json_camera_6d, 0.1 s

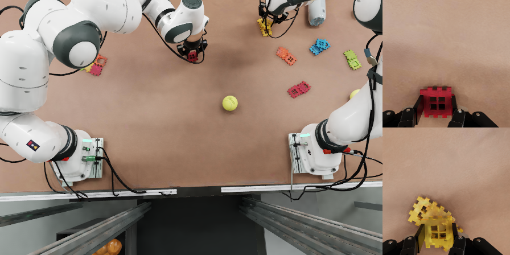R 377 -516 1161, 1 22 97, 88 45 -12, 44. L 4 -348 1142, 0 23 97, 98 -21 5, 44. Camera 1052, 0 -22 -97
{"right": {"position": [0.377, -0.516, 1.161], "rotation": [0.469, -0.862, 0.193, 0.883, 0.455, -0.115], "gripper": 0.044}, "left": {"position": [0.004, -0.348, 1.142], "rotation": [-0.212, -0.951, 0.224, 0.977, -0.206, 0.048], "gripper": 0.044}}

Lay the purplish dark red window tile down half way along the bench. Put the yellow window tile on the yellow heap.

{"right": {"position": [0.375, -0.524, 1.167], "rotation": [0.462, -0.864, 0.200, 0.887, 0.450, -0.104], "gripper": 0.004}, "left": {"position": [0.010, -0.346, 1.143], "rotation": [-0.208, -0.953, 0.220, 0.978, -0.203, 0.043], "gripper": 0.003}}
